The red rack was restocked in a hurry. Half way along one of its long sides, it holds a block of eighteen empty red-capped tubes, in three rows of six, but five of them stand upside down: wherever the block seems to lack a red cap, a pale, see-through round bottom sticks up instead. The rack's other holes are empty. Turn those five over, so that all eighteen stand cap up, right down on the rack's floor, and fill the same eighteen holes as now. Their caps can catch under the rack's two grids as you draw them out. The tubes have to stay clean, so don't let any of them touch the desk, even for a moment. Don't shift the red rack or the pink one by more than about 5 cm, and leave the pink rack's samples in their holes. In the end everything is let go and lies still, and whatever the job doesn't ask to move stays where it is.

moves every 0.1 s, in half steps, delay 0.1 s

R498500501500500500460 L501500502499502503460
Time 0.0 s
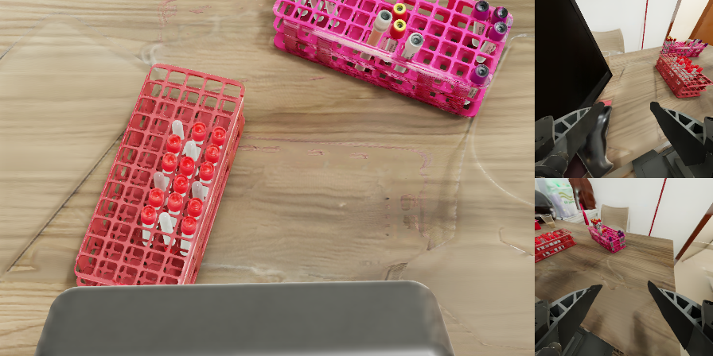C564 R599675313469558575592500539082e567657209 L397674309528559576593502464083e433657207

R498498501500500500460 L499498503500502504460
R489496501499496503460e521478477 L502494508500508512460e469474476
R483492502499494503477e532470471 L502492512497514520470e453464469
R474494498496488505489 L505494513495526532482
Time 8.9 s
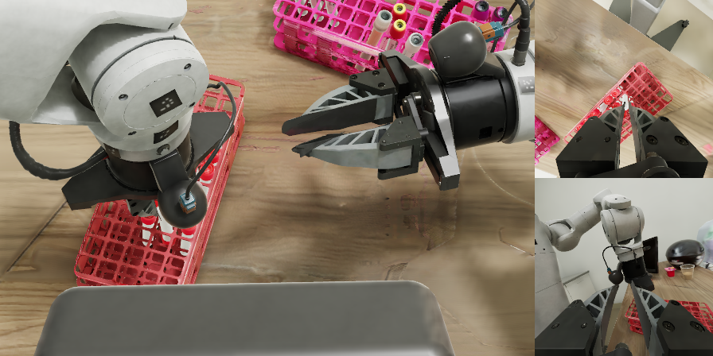C564 R505651328403500476477529593027e596646269 L478687328500600500414500450010e420573304

L501476502
L500476500
L501476502
L501478502
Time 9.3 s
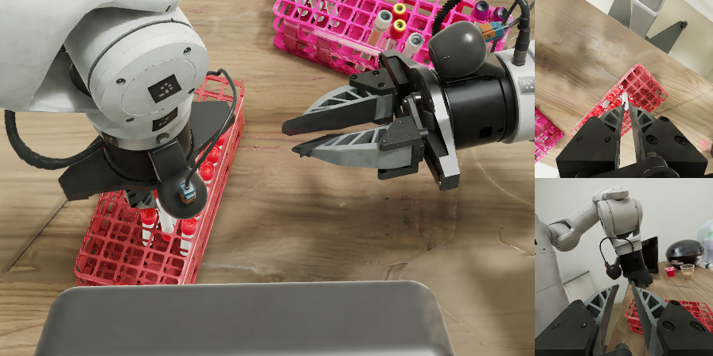C564 R505651328403500476477529593027e596646269 L478682328500600500414500450010e419571303

L501480502
L500484500
L500490500
L500494500
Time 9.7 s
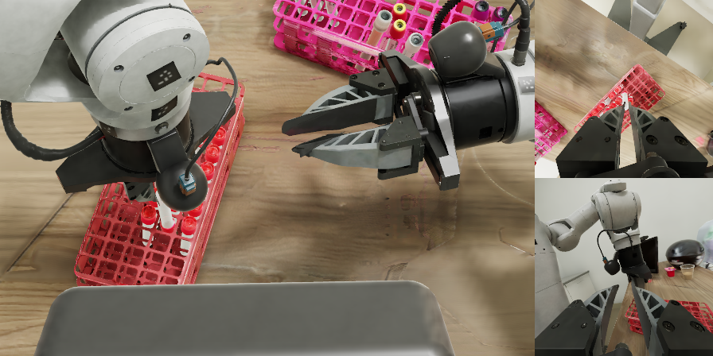C564 R505651328403500476477529593027e596646269 L479679328500600500414500450010e419569302

hold
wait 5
L498496501
L500492500
L501480502
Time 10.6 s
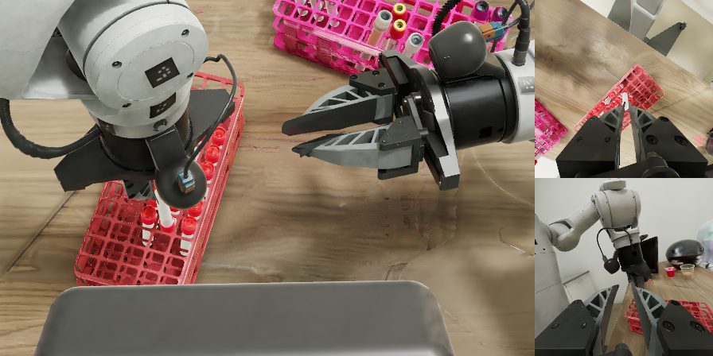C564 R505651328403500476477529593027e597645270 L479678328500600500414500449010e418568301

Re513482507 L500470500
Re516478509 L499460503502498499491
L499454503502496499491
L502460504502486495491
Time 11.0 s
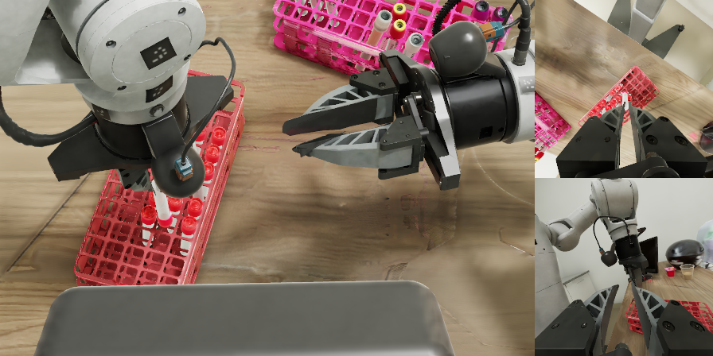C564 R506651328403500476477529593027e598643270 L478671328500600500414500448010e416566299

L502468504504476491491
L500480500504466482491
Re514480508 L504486498503458473491
Re515478510 L500486496500448463491
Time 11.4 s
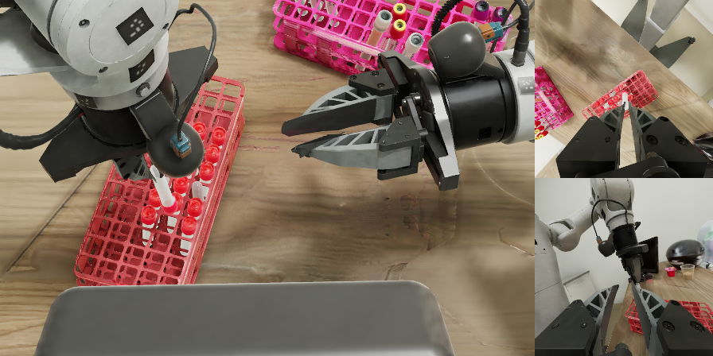C564 R505650328403499476477529593027e598643270 L479667328509600502426508433010e409566294

L499486494498444455491
L499484494493442449491
L499486489488440445491
L498484492482440439491e418592397
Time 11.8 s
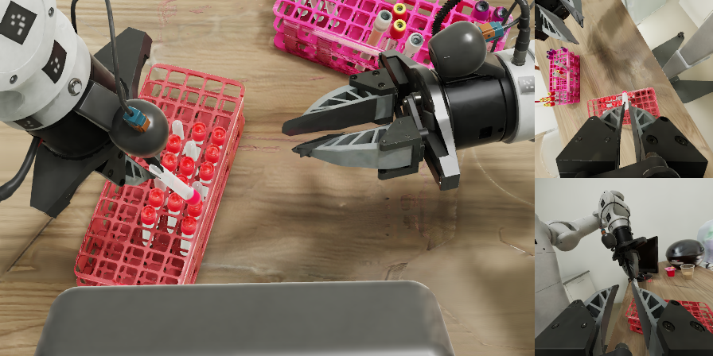C564 R505651328403500476477529593027e600641271 L480663327539592509464525410010e392576280

Re511482508 L496484489476442436491
Re512480509 L495484491471448436491
L495484491470454434491
L493488492468460433491
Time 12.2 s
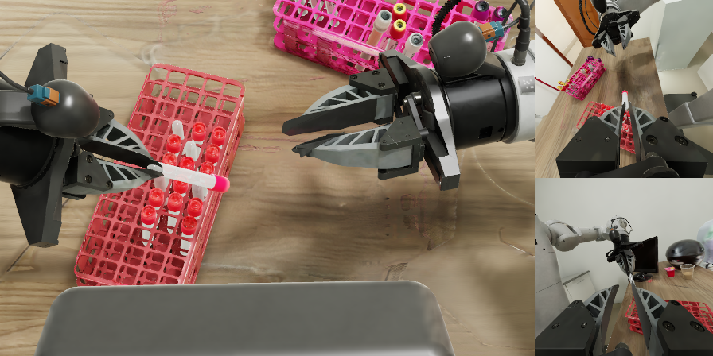C564 R505651328403500476477529593027e601639272 L481657325575563518514511402010e380593259

R498500501 L491492491465466437491
R496500500 L491494491468476442491
R493500499 L491494489474484444491
R489498497e506488506 L492498490483490452491
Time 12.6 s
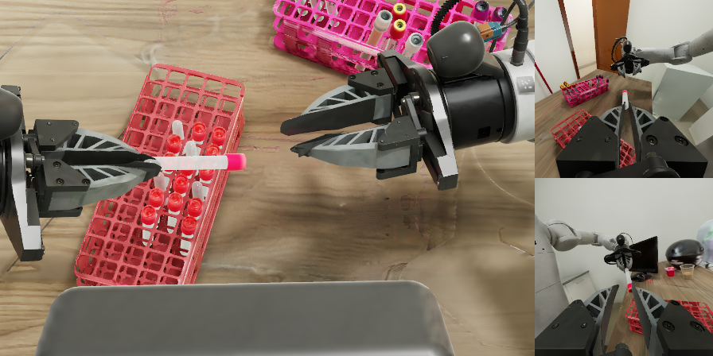C564 R505651328403500476478530593027e601639272 L481652324593527523529481406010e378598252

R486498496e507488508 L496502489488496458491
R490500494 L500502488496500468491e508484552
R490500494 L500508491499502478491e511482558
R491500496 L500502496502502487491
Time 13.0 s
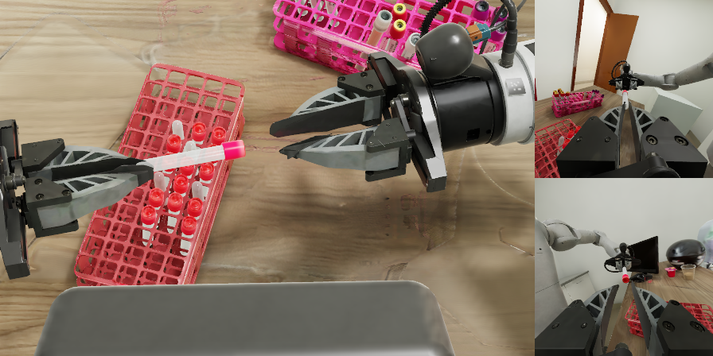C564 R503651327403500476477529593027e601638273 L480650322597503524524471407010e379597257

R494500497 L501504497502502495491
R496500497 L502506495
L501506497e505484522
L500504500e506484519
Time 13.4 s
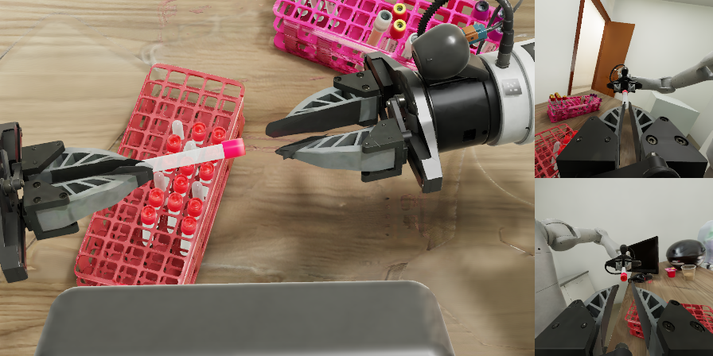C564 R502650327403500476478529593027e601638273 L480650322597500524523471407010e380596261

Re503490505
Re503490505
L498504496
hold
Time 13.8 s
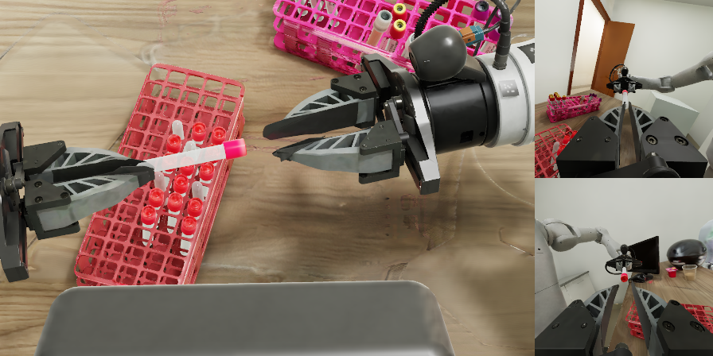C564 R502651327403500476477529593027e602637274 L480651322597500524523471407010e380595263

hold
hold
hold
hold
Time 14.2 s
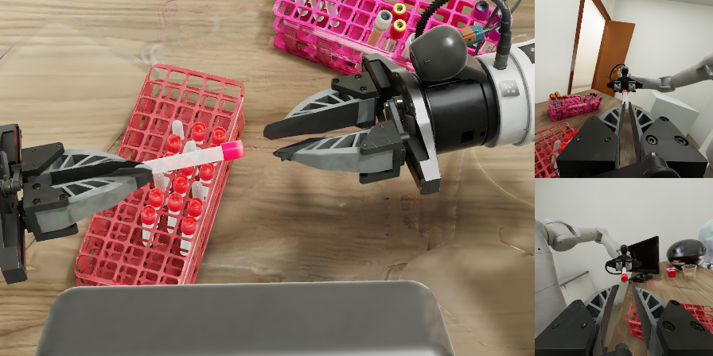C564 R502651327403500476477529593027e602637274 L480650322597500524523471407010e380594263

hold
R497500499
R495502498
R486502496
R478502494
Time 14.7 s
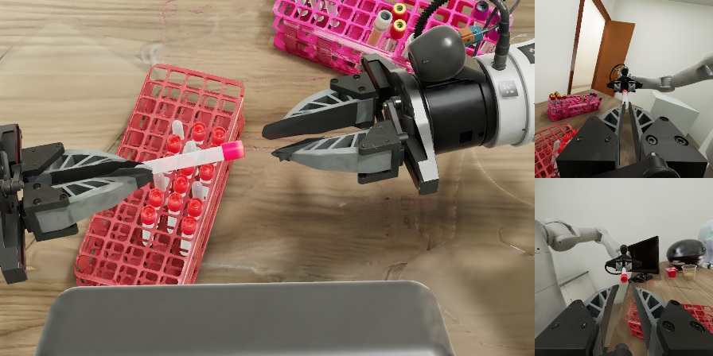C564 R501651327403500477478529593027e602637274 L480650322597500524523471407010e380594263

R467502491
R464502488
R465502487
R471502489
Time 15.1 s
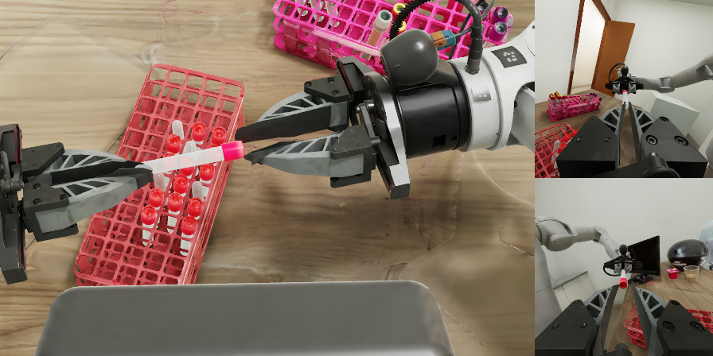C564 R495651326403500477478529593027e600638274 L480650322597500524523471407010e380594263

R482502492
R490502494
R494504497500500500473
R496504497500500500473
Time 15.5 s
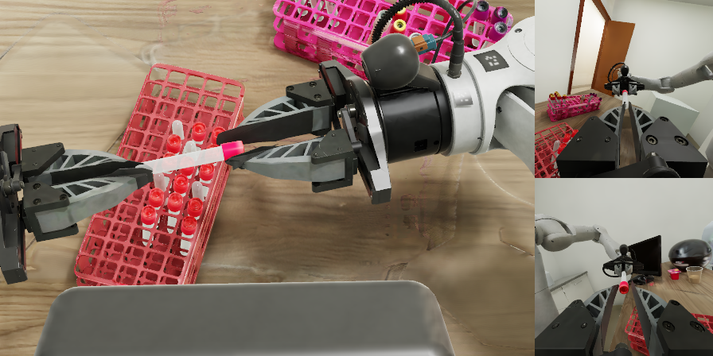C564 R492650325403500476477529593014e599639275 L480650322597500524523471407010e380594263

R496504497498500501486
R497504499498500501488
R497502499500500500488
R499502498500498500488
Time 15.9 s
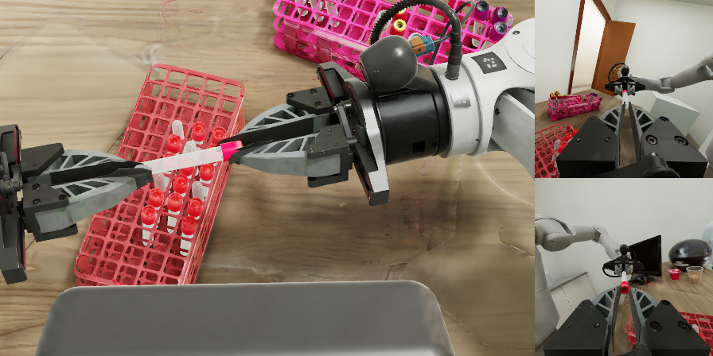C564 R492651325403500477477529593013e599639275 L480651322597501524523471407010e380594263

hold
hold
hold
hold
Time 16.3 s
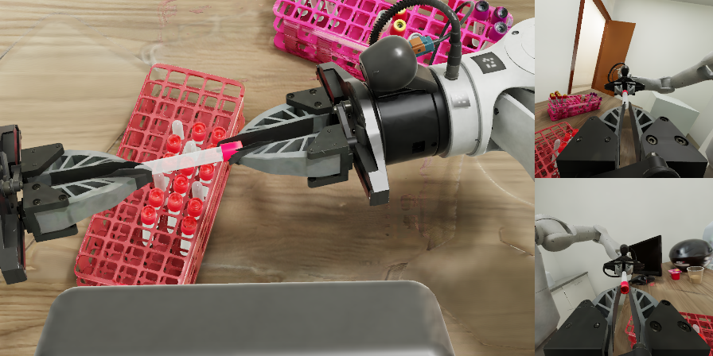C564 R492651325403499476477529593013e599639275 L480651322597501524523471407010e380594263

L503500501500500500517
L503500501500500500517
L500500500500500500513
L495506503
L496504502
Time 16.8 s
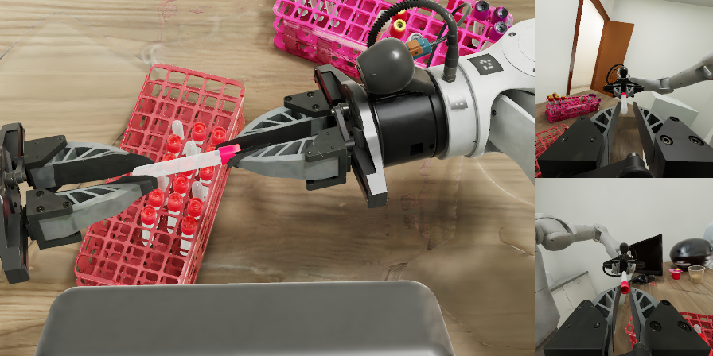C564 R492651324403500476477529593013e599639275 L480650322597500523522471407025e381594263

L498504501
hold
L496502500
L493500499
L480500497
R498500501501502497490 L471498493
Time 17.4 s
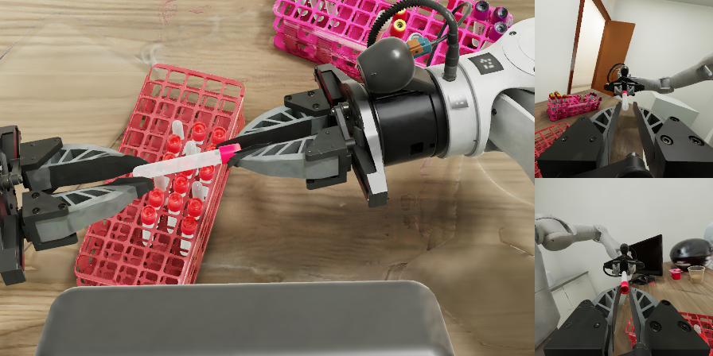C564 R492651324403500476477529593013e599639275 L479651321597500523522471407025e380595261

R496504502502502487490 L458498494
R494508501505500481490 L450498493e491510450
R488512502510498469490 L443498492e490518441
R484518500514498460490 L442496491
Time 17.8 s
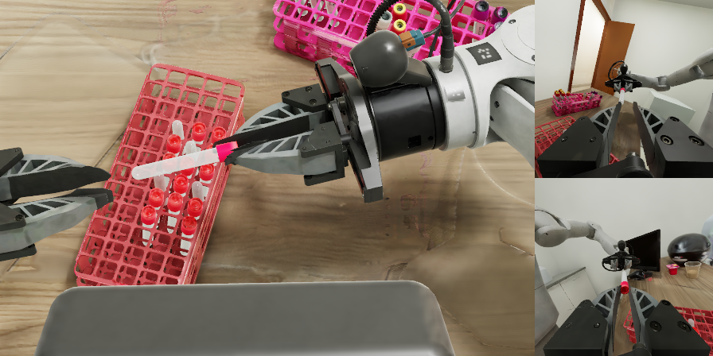C564 R491653325404514476481529594013e600636277 L470651318597501523522470407025e378598252

R480516502525496454490 L442494493
R478522501531494449490 L442494493
R476520502535488444490 L444494494
R472520499537484443490 L447496495
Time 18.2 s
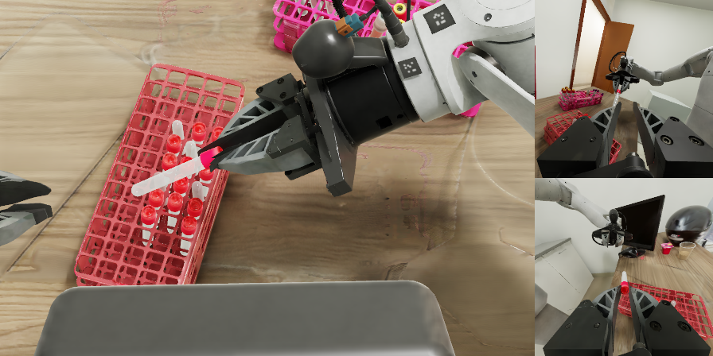C564 R488658326415548479487519597013e599631284 L460651316597501523522470407025e378603241

R471518502539478442490e447462582 L459498495
R473522501538476440490e433448590 L469498497
R471518502534474442490 L482500496
R476522502532472441490 L490500499
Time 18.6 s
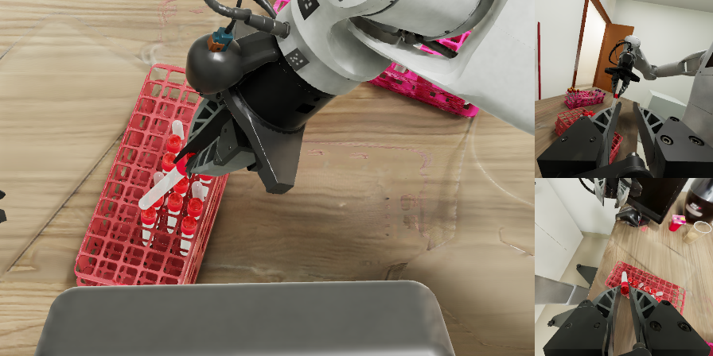C564 R483664327451586488474499597013e585619302 L452650315597500524523471407025e379606235

R482522508526472444490
R484520509523472446490
R488518511519478455490
R490514508514482463490e408414523
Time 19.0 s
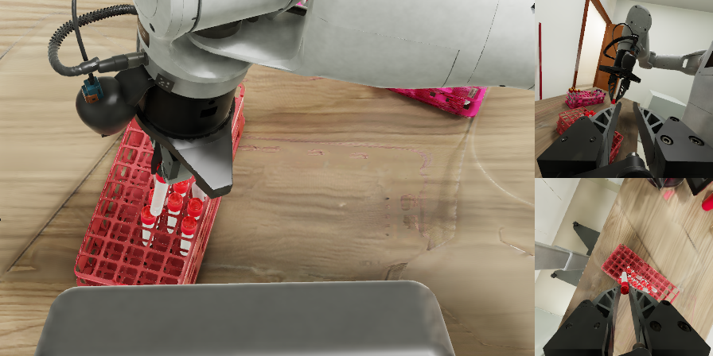C564 R479668327487599496455497589013e567602314 L452650315597500524523471407025e379607234

R495512507509488475490e436428512
R500506512507492484490
R502504508503496494490
hold
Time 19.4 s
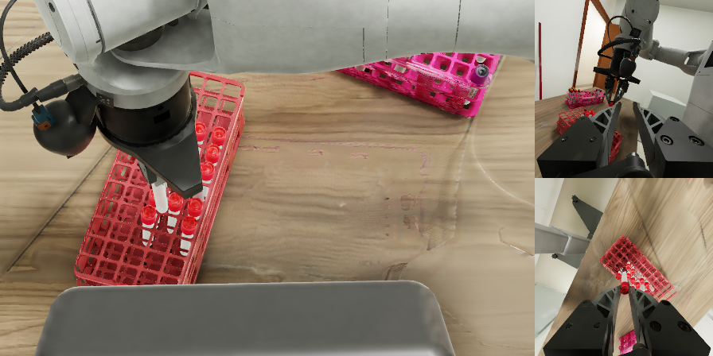C564 R478669328499600499450500587013e556593316 L451650315597500524523471407025e379607234

Re495478498
Re495478498
R505502504
hold
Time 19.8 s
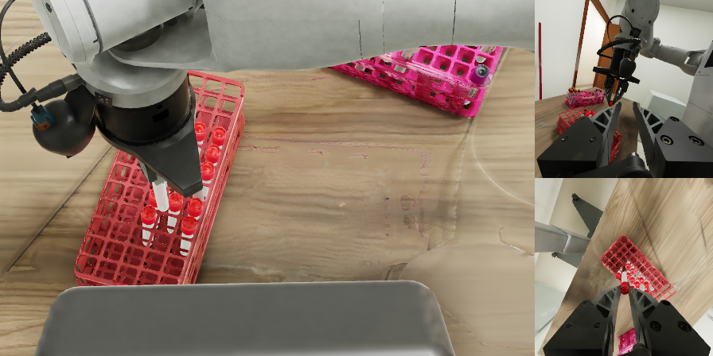C564 R478669329500600501449499586013e556590316 L451650315597500524523471407025e379607234

R498502496
hold
hold
hold
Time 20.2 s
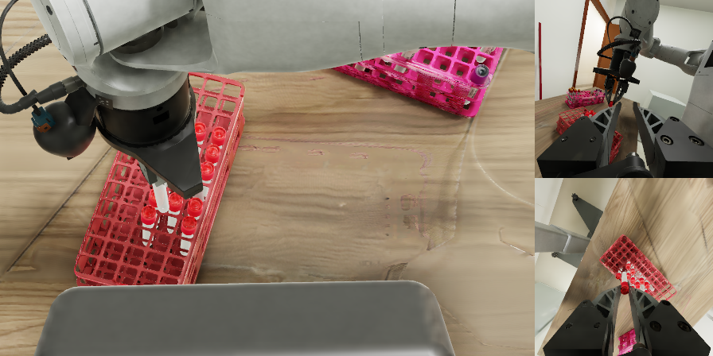C564 R478669329499600500449500586013e556590316 L451650315597500524523471407025e379607234

hold
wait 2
R500502500
R499504498
R498512496
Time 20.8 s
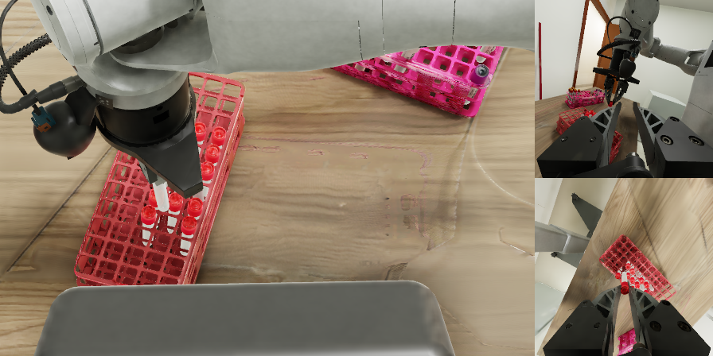C564 R478669329499600500449499586013e555590316 L451650315597500524523471407025e379607234

R498518496e490488499
R500528496e488490500
R504530503
R503536501
